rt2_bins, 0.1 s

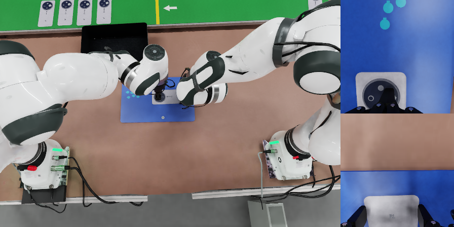R 259 -78 9, 0 28 -96, -100 -1 0, 73. L 270 30 21, 1 1 -100, 100 0 1, 1. Camera -158 -8 1029, 31 -1 -95, -4 -100 0

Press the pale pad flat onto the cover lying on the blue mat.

0 128 128 128 128 128 128 83 128 128 131 128 128 128 254
